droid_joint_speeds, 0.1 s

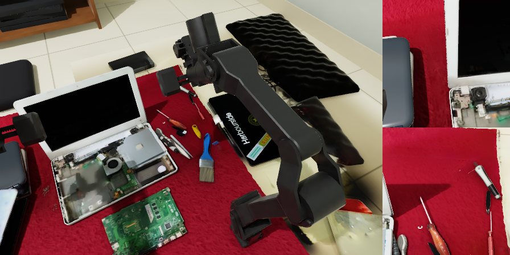R joints 1 70 74 -43 1 0, 357 -229 293, 78 -1 -63, 0 -100 2, 86. L joints -2 71 74 -44 0 1, 354 218 284, 76 -2 -65, -4 -100 -1, 86. Camera -127 -5 707, 58 -28 -77, -44 -90 0

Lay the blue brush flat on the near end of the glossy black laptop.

[-0.06, 0.09, 0.12, -0.16, -0.03, -0.06, 0.00, 0.00, 0.00, 0.00, 0.00, 0.00, 0.00, 0.00]
